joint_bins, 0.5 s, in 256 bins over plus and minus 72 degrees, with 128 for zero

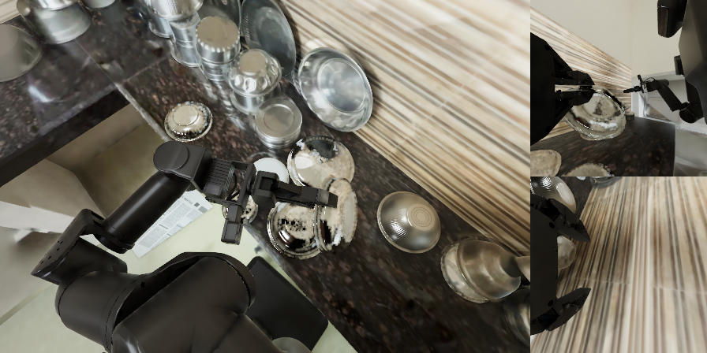R joints -1 -11 -32 -148 -2 67 46, 481 -344 256, 94 23 -24, 25 -97 3, 103. L joints 38 41 33 -119 -38 -65 6, 281 182 237, 47 -87 11, 4 -11 -99, 11. Camera 102 200 698, 27 24 -93, 66 -75 0

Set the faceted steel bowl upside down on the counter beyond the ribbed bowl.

128 128 128 128 128 128 128 255 94 122 71 115 113 153 112 0
